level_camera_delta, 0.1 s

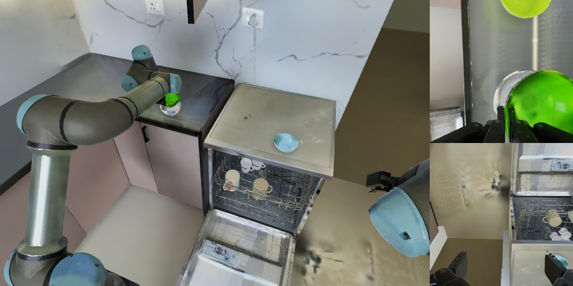R 410 474 331, 21 87 45, -93 3 37, 88. L -258 718 1053, 12 95 28, 36 -30 88, 6. Camera 199, 0 69 73, 100 0 0

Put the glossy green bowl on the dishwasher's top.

L500484500500500500494
